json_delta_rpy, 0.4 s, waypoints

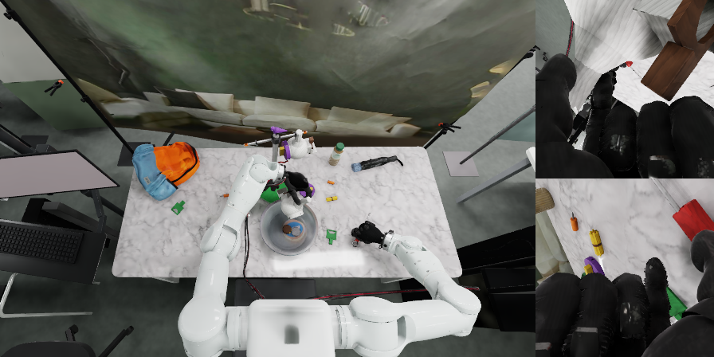R 364 -391 51, 29 -13 -95, -57 -82 -6, 32, tips -28 -144 183, -21 -178 178, -14 -128 91, -2 -131 77, 6 -133 70. L 441 -96 260, -85 -21 -48, 43 -80 -41, 21, tips -30 148 195, -13 165 189, -29 126 96, -17 127 82, -2 122 75. Camera 47 55 1313, 43 -1 -90, -1 -100 0

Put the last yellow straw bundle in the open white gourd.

{"right": {"position": {"x": 67.9, "y": 28.0, "z": 15.6}, "rotation": {"roll": 16.4, "pitch": 12.1, "yaw": -16.6}, "grip": 0.36, "thumb": {"thumb_x": 0.6, "thumb_y": -0.5, "thumb_z": -0.2}, "index": {"index_x": 0.4, "index_y": 0.7, "index_z": -0.3}, "ring": {"ring_x": 0.0, "ring_y": 0.0, "ring_z": -0.1}}, "left": {"position": {"x": 0.0, "y": 0.0, "z": -0.1}, "rotation": {"roll": -0.1, "pitch": 0.0, "yaw": 0.1}, "grip": 0.00, "thumb": {"thumb_x": -0.3, "thumb_y": 0.7, "thumb_z": -0.3}, "index": {"index_x": -0.4, "index_y": 0.7, "index_z": 0.4}}}
